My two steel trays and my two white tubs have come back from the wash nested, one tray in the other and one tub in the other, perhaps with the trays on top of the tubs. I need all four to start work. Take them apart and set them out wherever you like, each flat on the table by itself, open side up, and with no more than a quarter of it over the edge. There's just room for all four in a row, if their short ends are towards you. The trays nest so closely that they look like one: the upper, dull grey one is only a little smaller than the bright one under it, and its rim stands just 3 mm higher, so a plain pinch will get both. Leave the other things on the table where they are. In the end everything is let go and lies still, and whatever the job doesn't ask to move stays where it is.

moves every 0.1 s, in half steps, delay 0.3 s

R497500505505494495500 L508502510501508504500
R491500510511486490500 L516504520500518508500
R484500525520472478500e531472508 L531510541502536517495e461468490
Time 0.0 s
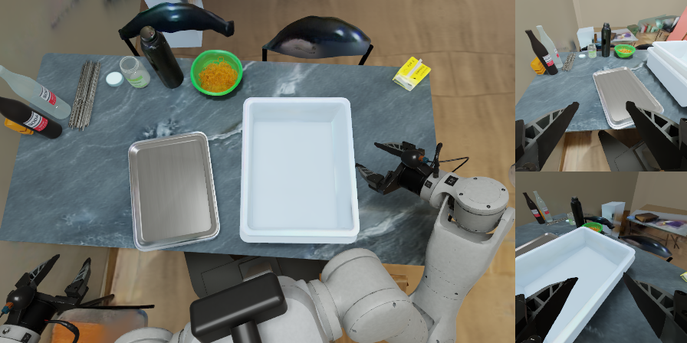C575 R569678307445559560575502566082e591679202 L385677243508560580599500490083e430677146

R477500533528462470500e542460513 L544514556502550525495e442456492
R473506533530456464494 L549524560499556529492
R473506533531454465494 L547522561501560529495
R473502534533454465493 L539520559501560529493e407442526
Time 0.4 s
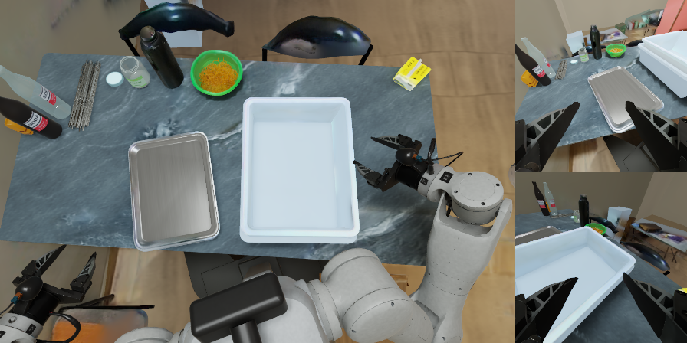C575 R567677311444558558563485576082e594677204 L389678249517559579595510472080e425674146

R472500536533454465500e543456535 L537520557501560529500e403430534
R473500534533452467495e544446538 L533526551499560531494
R474508529530452464500 L529526550501560531500
R476506531530452464495 L522524551502560532493
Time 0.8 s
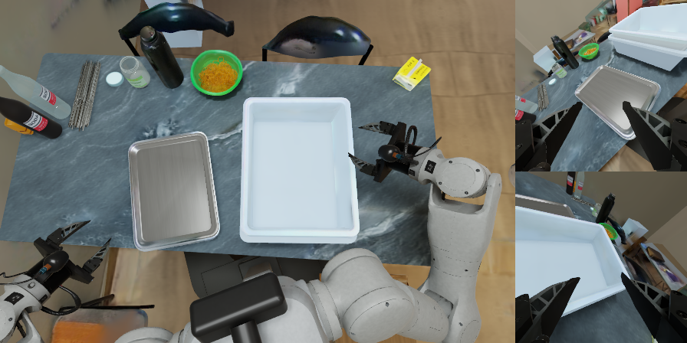C575 R561677318440560553528453584074e601671211 L398682262535564569571530436071e409665150

R469502532529450466500 L519524548501560531495
R469500533529450466495 L514526545501560531493e429392585
R469500532529450466500e522450559 L510526544502560532495
R467500533529450466494e519446563 L505536536500560533493
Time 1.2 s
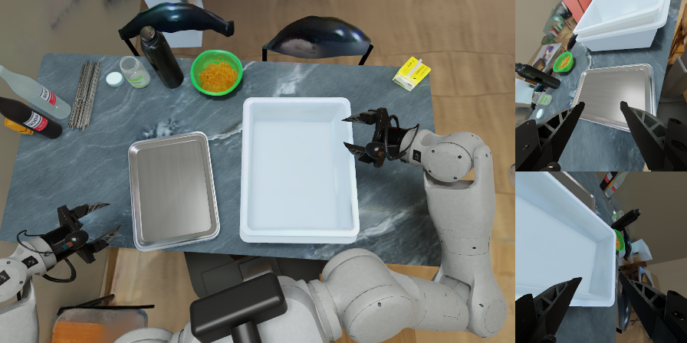C575 R555678324439564546483433572069e608662221 L404687271547572552529543414063e392650162

R465506533527450466500 L502538533498560534495
R458504535527448466493 L496540532498560534493
R455500538525448465495 L492542531498560533495
R445500538521446464490 L485548527498558533492
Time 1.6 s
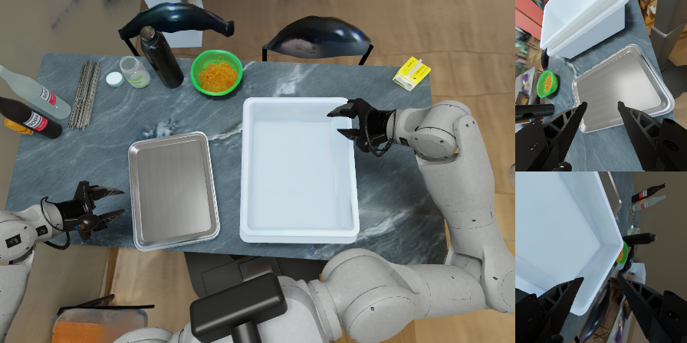C575 R548678331440571538444429543062e612652234 L406692281548581534481547414054e382629180

R437502538519446464492 L481548526501558531495
R420504532512448468484 L476548523501560531495
R406506522503452472488 L468552521501560531500
R402510488490466481481 L463552517501556529500
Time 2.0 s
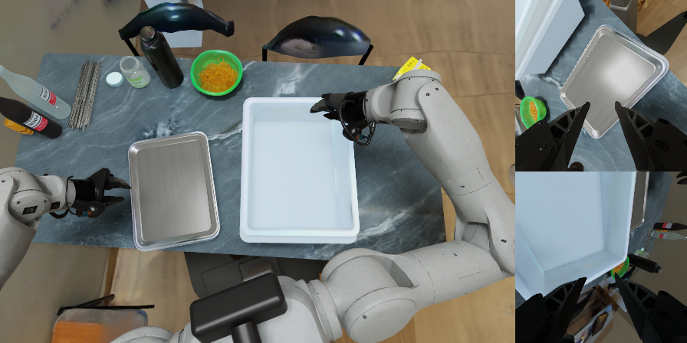C575 R538679338446579529418443503052e611637252 L403700287538591516436538433045e381615202

R403510457481480493487 L460554511500554527500
R422508423476498506488 L466540504499540520500
R441508399472510514494 L466524504500528518500
R461504385475514518500 L485512502500512506500
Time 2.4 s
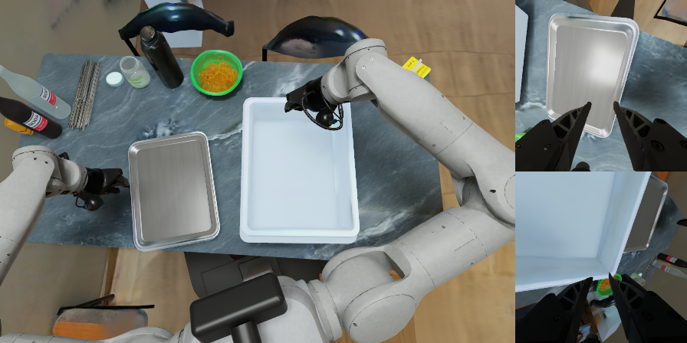C575 R518679339452587513413455478030e602618269 L397710291522597505408522467042e384614215

R473502386481516520500 L500506498e512480517
R483500411488512516500 Le518470519
R489498437493506511500 L494496500
R495496472497504505500 L498496501
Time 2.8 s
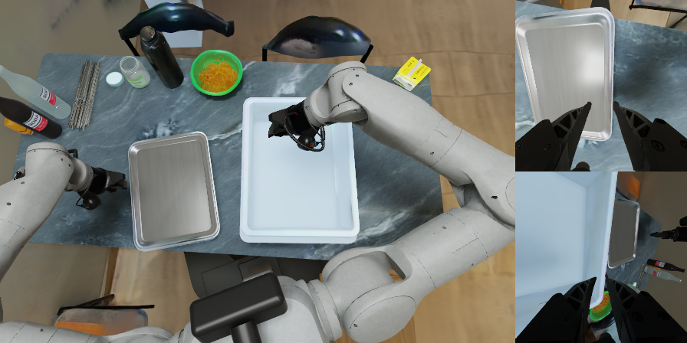C575 R507680319444583502418444493021e603619268 L392714292514599503403514483042e386611221

R498498491
hold
hold
hold
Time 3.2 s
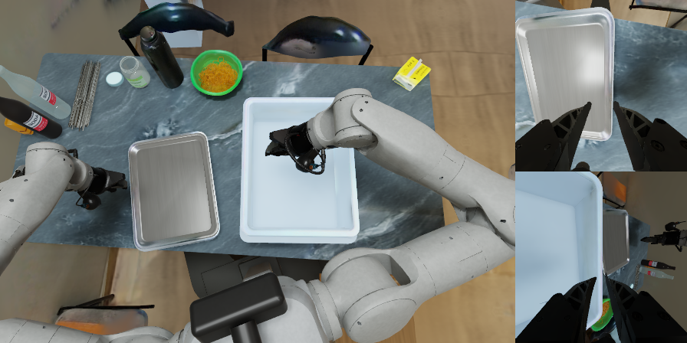C575 R505680309439579500421439500021e609627261 L392714292514599503402514483042e388608223

hold
hold
hold
hold
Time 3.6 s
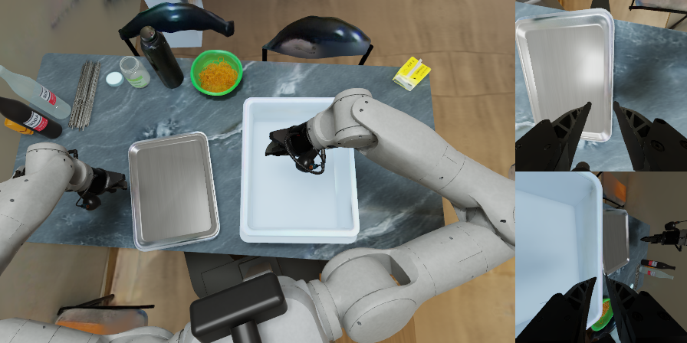C575 R505680309439579500421439501021e609627261 L392714292514599502402514483042e388608223

L498516500
L496534499
L491566494498500501500e510516535
L489588495e515526547
L484594488495502505500
L489592487
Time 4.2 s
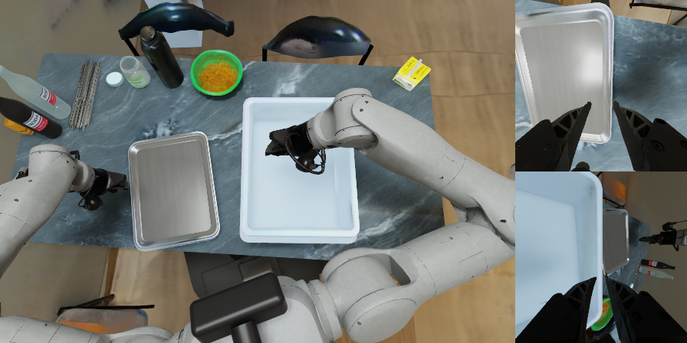C575 R505680309439579500421439500021e609627261 L391718293514599504402514483042e388610225

L499572489
L502554492e517520533
L502534499e519506532
L499522496
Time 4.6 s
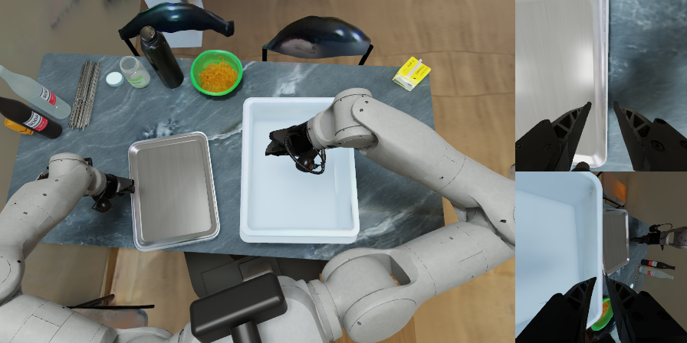C575 R505680309439579500421439500021e609627261 L389735292512599503402512483042e391616233

L501512496500500502460
L501506496500500500460
L499504496498500500473e510494511
L497502497498500501483e510494511
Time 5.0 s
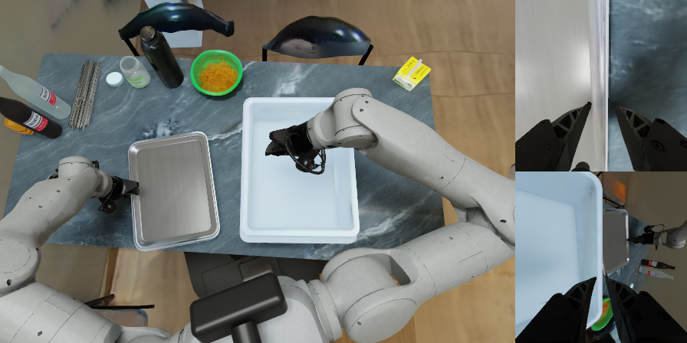C575 R505680309439579500421439500021e609627261 L389741292512599502402512483035e393618238

L497502497500500502483
L497502497500500502483
L497502497
L497502497
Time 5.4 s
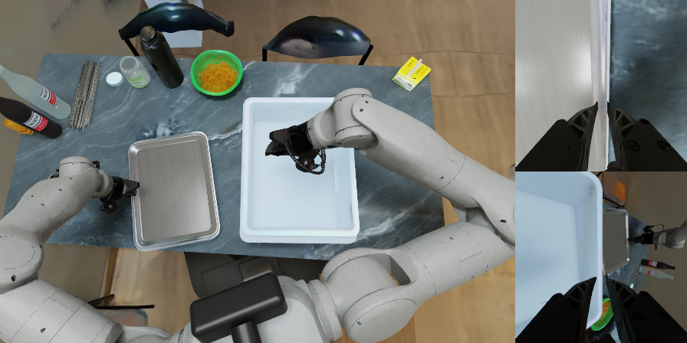C575 R505680309439579500421439500021e609627261 L390741292512599502402512483017e394618239

L497502497
L497502497
L497502497
L499502498
L499502498
L497502497
L497502497
R485502494 L499502498
R470506488 L499500498
R439514470500498502500 L495498497
R417520461 L490498498
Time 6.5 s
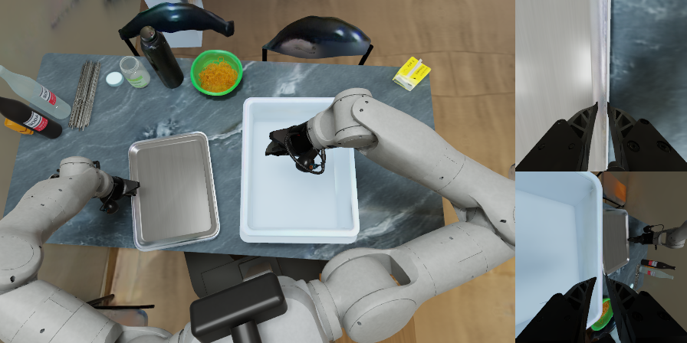C575 R505680309438579501421438501021e608626261 L390741292512599502402512483017e394618239

R397526450500496502500 L480498497500504500490e511494513
R390526446 L471496499500506500490e513496516
R388530443500496500494 L457496500499508504490
R387532447500496500494 L454498503500506502490
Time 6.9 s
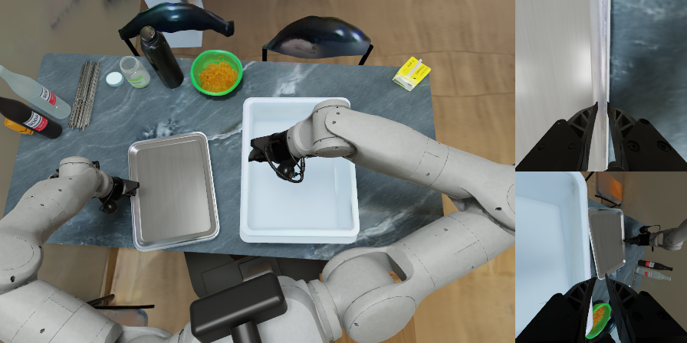C575 R491682304437577502423437502021e602619269 L389741292513599502402513483017e394618239

R393548457 L454500503500506500490
R398562470 L456500503500508500490
R405578483 L454500503500508502490
R408588489497498497500 L456500503500506502490e510516517
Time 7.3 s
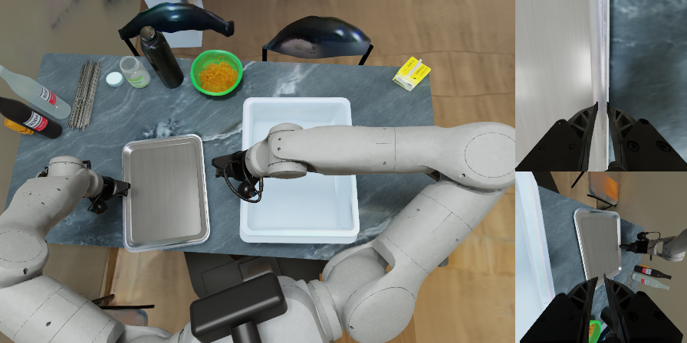C575 R468688295436577502423436501016e584610284 L382741292512599501401512489017e395619241

R411594494 L454500503500506500490e512518517
R410594498 L454498503500508502490
R416588498499498498500 L456500503501508502490
R422582497e384528504 L462500503502508500490
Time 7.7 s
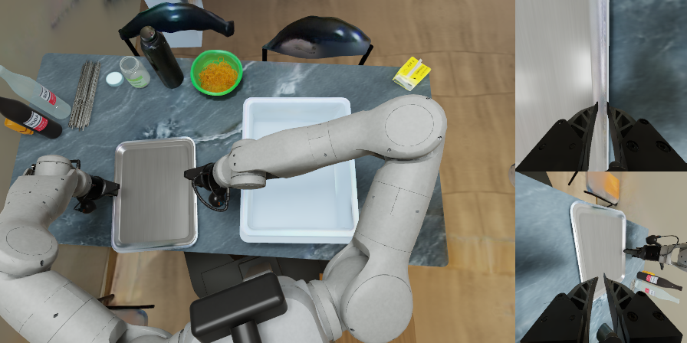C575 R449703293437577501423437500016e560613296 L373741292513599500401513494017e396623242

R443556498e406506495 L473500501
R467542500 L481500503
R485518502 L493500504500502500517
R495508497e471482493 L498500501500502502517
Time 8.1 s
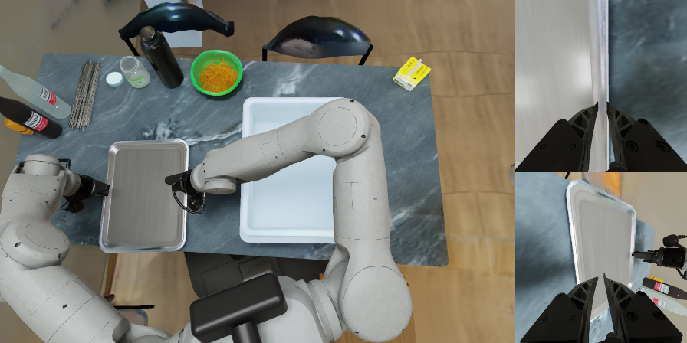C575 R432719292437578500422437501016e539621300 L365741292512599500401512499016e397627244

Re477478492 L500500500500500500514
L505498503
L503496505
L503498503
